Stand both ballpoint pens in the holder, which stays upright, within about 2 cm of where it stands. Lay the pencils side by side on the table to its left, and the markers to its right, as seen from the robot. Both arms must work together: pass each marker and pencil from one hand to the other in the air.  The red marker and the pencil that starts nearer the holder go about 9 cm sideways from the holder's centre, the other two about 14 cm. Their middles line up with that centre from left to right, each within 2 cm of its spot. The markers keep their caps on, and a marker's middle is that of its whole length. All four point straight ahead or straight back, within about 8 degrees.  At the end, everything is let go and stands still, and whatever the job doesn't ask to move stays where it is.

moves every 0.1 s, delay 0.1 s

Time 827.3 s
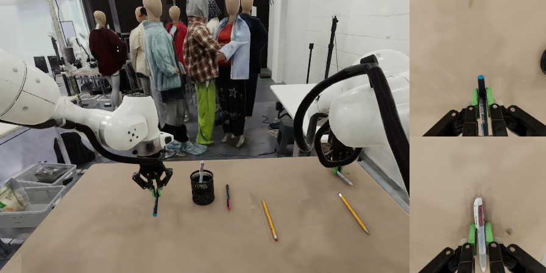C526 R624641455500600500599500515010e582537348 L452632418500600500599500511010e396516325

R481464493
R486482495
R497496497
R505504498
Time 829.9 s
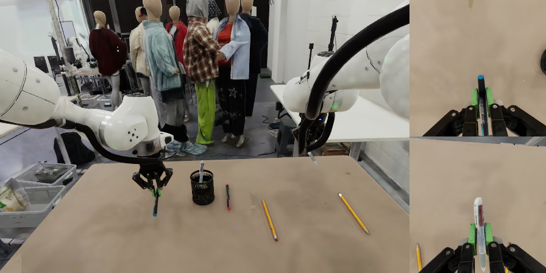C526 R584609449501596526600497508010e580516317 L452632418500600500599500511010e396516325

R485488497505501499491
R479487497506502499491
R467480495507502500491
R481487495504501500491
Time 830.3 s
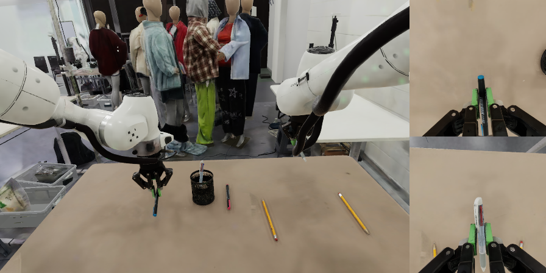C526 R576604448502594533600496506010e582513312 L452632418500600500599500511010e396516325

R485488497504501500491
R478486498505502500491
R467479495507502499491
R481487495504502499491
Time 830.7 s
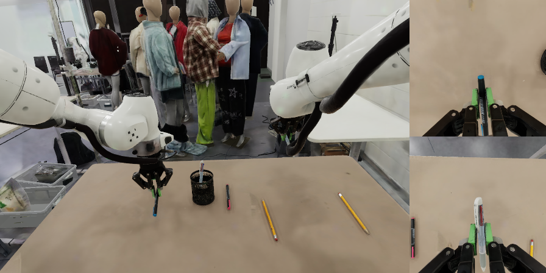C526 R564597446503591541600495504010e584512306 L452632418500600500599500511010e396516325

R484491497505502500491
R478490497507502500491
R466490495510502499491
R467495493510503499491
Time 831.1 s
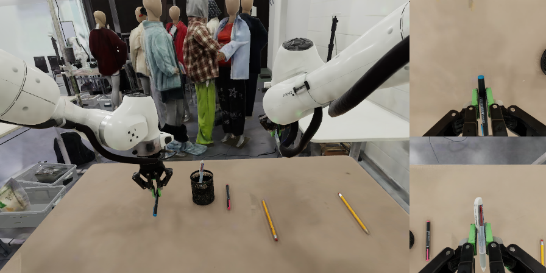C526 R554592444504587549600495501010e585511303 L452632418500600500599500511010e396516325

R469501496510503500491
R469503496510503500491
R469502496511503500491
R469502496511503499491
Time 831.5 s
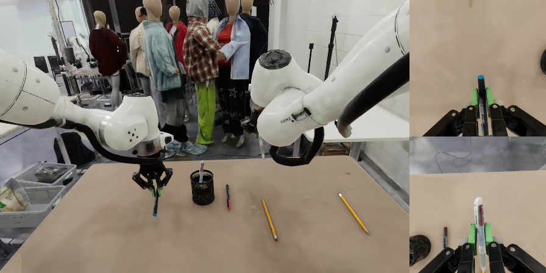C526 R540593442506579561600495496010e584511301 L452632418500600500599500511010e396516325

R468503497511503499491
R468502498511504500491
R468502498512503500491
R469501498511503499491
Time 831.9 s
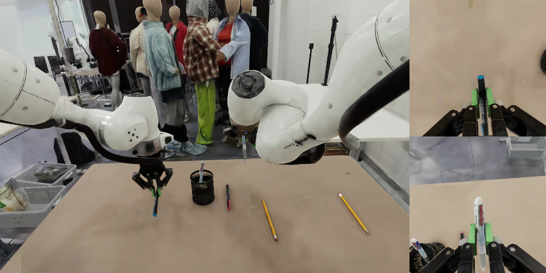C526 R528594440508570571600496492010e581511302 L452632418500600500599500511010e396516325

R468501497511504499491
R467501497511504500491
R466502497512503500491
R468502498511503500491
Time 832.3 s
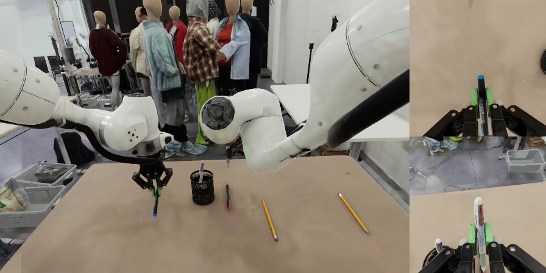C526 R512595437512557581599497488010e575512305 L452632418500600500599500511010e396516325

R468501498511503499491
R466501497511503499491
R471501498510503500491
R475501499509503500491
